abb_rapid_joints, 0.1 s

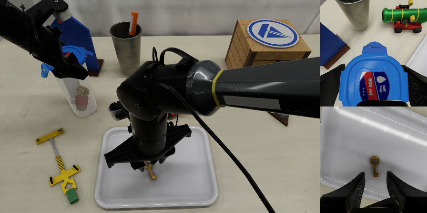R joints 54 117 -80 0 57 33, 221 24 54, 0 0 -100, 39 -92 0, 35. L joints -2 104 -74 -31 48 68, 411 203 155, 33 -38 -86, -78 -62 -3, 87. Camera 20 10 484, 63 -1 -78, 1 -100 2
T_ROB_R: MoveAbsJ [54.1,117.0,-80.3,-0.4,57.5,32.8], vmax, fine, tool0;
T_ROB_R: g_MoveTo 35.2;
T_ROB_L: MoveAbsJ [-2.3,103.7,-73.7,-31.4,48.3,68.1], vmax, fine, tool0;
T_ROB_L: g_MoveTo 86.8;

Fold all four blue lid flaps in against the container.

T_ROB_R: MoveAbsJ [54.1,117.1,-80.3,-0.4,57.3,32.5], vmax, fine, tool0;
T_ROB_R: g_MoveTo 36.3;
T_ROB_L: MoveAbsJ [-2.3,104.2,-73.7,-31.5,48.8,67.7], vmax, fine, tool0;
T_ROB_L: g_MoveTo 78.3;
